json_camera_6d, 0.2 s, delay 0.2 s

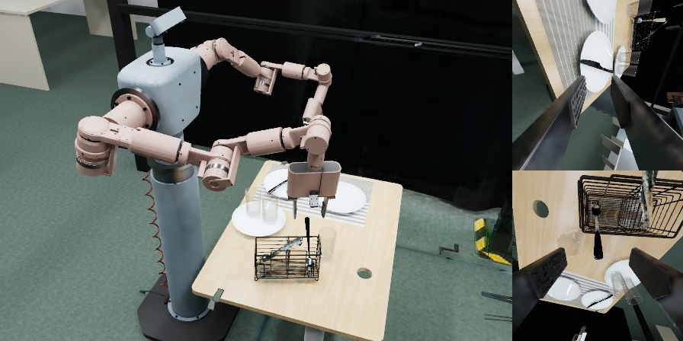R 164 133 1417, -2 78 62, -100 4 -8, 82. L 201 -116 1951, -34 88 -32, -24 -41 -88, 30. Camera 1123, 0 -83 -56
{"right": {"position": [0.164, 0.133, 1.417], "rotation": [0.082, 0.624, -0.777, -0.996, 0.037, -0.076], "gripper": 0.082}, "left": {"position": [0.201, -0.116, 1.951], "rotation": [0.911, 0.224, -0.347, -0.236, -0.408, -0.882], "gripper": 0.030}}

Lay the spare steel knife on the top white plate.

{"right": {"position": [0.165, 0.144, 1.426], "rotation": [0.105, 0.620, -0.778, -0.994, 0.058, -0.089], "gripper": 0.047}, "left": {"position": [0.202, -0.116, 1.950], "rotation": [0.911, 0.224, -0.348, -0.236, -0.408, -0.882], "gripper": 0.030}}
